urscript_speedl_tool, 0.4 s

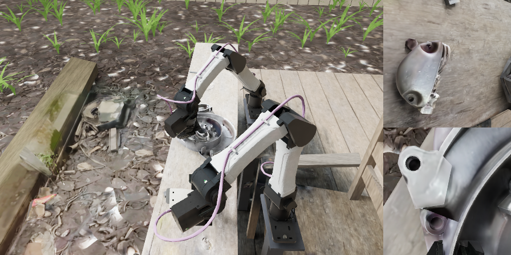R -32 850 1035, -13 90 41, 90 -7 43, 9. L 11 753 625, -23 72 66, 2 -67 74, 87. Camera 894, 0 61 79, 100 0 0

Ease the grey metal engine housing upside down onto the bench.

speedl(in_tool([-0.127, 0.003, -0.051, 0.24, 0.03, -0.58]), a=5) # right
rq_move(255) # right
speedl(in_tool([0.000, 0.000, 0.000, 0.00, 0.00, 0.00]), a=5) # left
rq_move(7) # left
